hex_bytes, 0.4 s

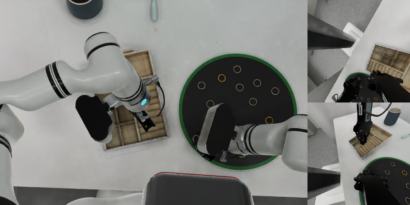R 109 1023 118, -42 90 10, 37 7 93, 18. L -13 980 158, 26 95 -14, -49 26 83, 10. Camera 1067, 0 98 20, 100 0 0

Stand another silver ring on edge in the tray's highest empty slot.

8D86758687A4A00810C7384C6968769CE75B621D54
